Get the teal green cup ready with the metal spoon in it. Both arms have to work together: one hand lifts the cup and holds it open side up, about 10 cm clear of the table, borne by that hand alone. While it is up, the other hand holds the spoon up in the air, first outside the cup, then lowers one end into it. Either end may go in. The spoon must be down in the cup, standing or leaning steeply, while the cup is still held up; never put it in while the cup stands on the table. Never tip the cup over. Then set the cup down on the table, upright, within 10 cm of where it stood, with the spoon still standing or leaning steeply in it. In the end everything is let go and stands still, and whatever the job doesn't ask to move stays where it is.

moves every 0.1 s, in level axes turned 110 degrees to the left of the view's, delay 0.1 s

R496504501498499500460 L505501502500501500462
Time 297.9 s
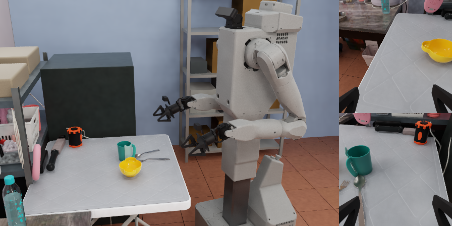C558 R576651325501534594600500499089e570642165 L453649326499534594600502500089e460642167

R491505502496497500460 L509500504500502500462
R481515504491493500466 L521503510501505500476
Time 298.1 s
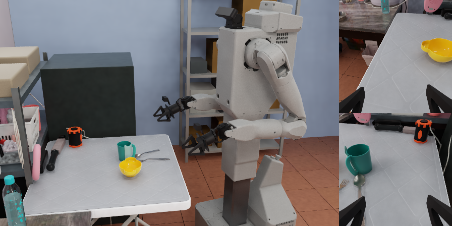C558 R576653324500538592600500500054e570642166 L455650326500534594600502499055e460642167

R472521507488490499486 L529504515502507500500
R465528511483488498500 L542506521502510499500
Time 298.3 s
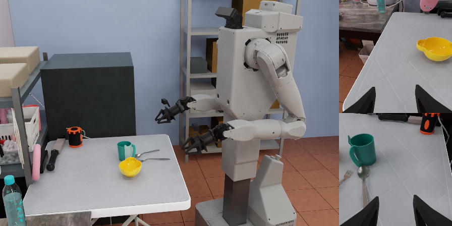C558 R572657324496545589600501504041e571642167 L459652328502534594600502497049e460643168

R461532513480486496500 L548507525502512500500
R464528513483487496500e523512540 L553508528502513500500
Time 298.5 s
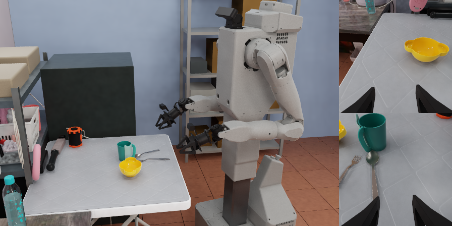C558 R564665325489557581599501513040e574645173 L469654332509533594599500490049e460644172

R472521513487489496500 L555508529503513500500
R483514509491492497500 L556508530503513500500
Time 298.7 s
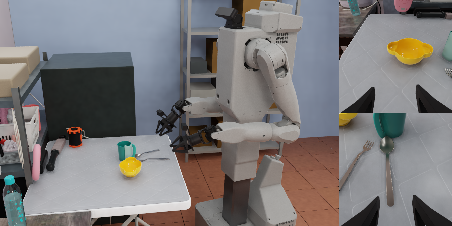C558 R556671327484567572598500522040e578647181 L481656337518532593598500481049e460646178

R489508507495495498500 L556509530502513500500
R494501504498498499500 L554508530502513500500
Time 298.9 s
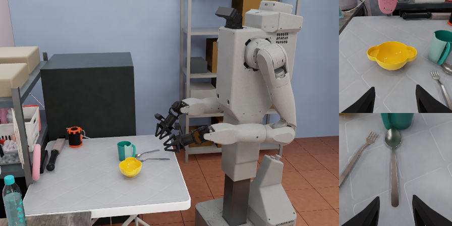C558 R554674329482572567597500526040e580648185 L493659342527531591596500472049e461648185

R496498502 L554507530503513500500
R497498501 L553507529503512500500
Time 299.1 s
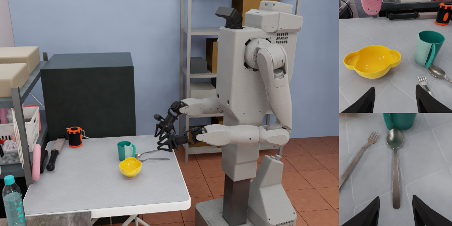C558 R553675329482573566596500527040e581648187 L505662347536529589593500463049e461650192

R497499500 L552507529502512499500
R498499500 L544504525501510499500e505502539
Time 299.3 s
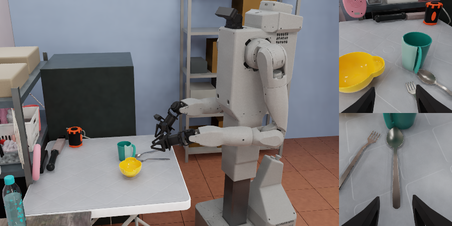C558 R553675329482573566596500527040e581648187 L515665352543529586589501455049e462651200

R498499500 L538500521502508498500e504501534
R499499500 L525497515502505498500
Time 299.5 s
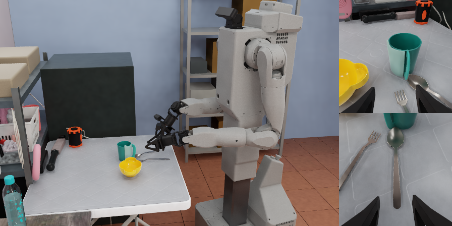C558 R553675329482573566596500527040e581648187 L524667356549528583586501449049e463651207

R499499500 L514498511501503499500
L507498506
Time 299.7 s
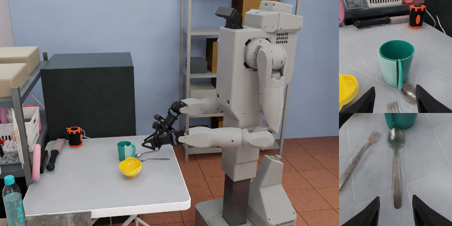C558 R553675329481573566596500527040e581648187 L528667359552526581584501446049e464651212

Re505499501 L504496503
Re505499501 L504495501
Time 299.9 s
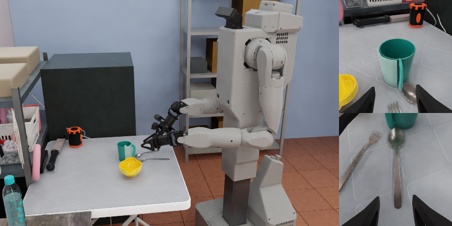C558 R552675329481573566596501527040e581648187 L529668359552527581584501446049e464651212

L503495501
L503495501
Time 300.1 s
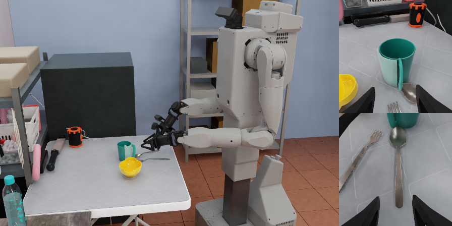C558 R552675329481573566596500528040e582648187 L529668359552527581584501446049e464651212

L504495501
L502495501
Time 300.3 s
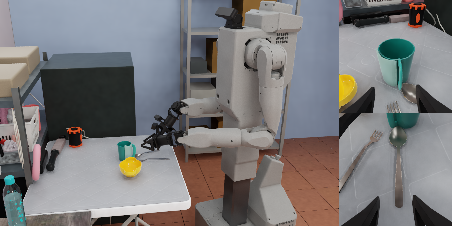C558 R552675329481573566596500528040e582648187 L529668359552527581584501446049e464651212

L502496501
hold
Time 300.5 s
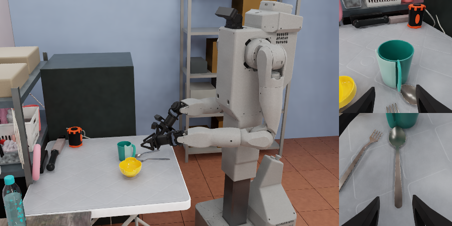C558 R552675329481573566596500527040e582648187 L529667359552526581584501446049e464651212

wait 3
R500504504 L501503502
R499507508 L503506505
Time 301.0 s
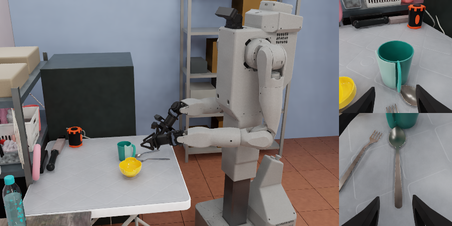C558 R552675329481573566596500527040e582648187 L530667359552526581584500446049e464651213

R498516516500499500500 L508513512
R495523521 L511520516
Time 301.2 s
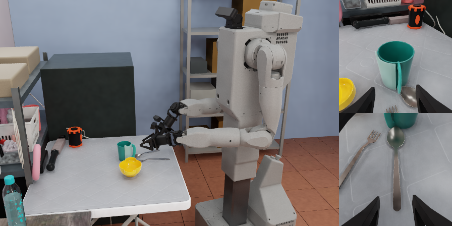C558 R552678332481573566596500527040e582649190 L531669361553526581584500445049e465651215

R495527521 L513521519e504498525
R496527518 L513518521500501501500e502497527
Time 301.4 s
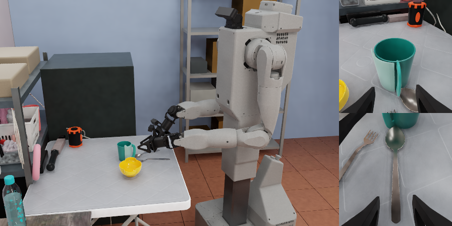C558 R552682335481573566596499528040e582649193 L533672364553526581584500445049e467651218

R497524511 L509513519
R497521504 L503510518
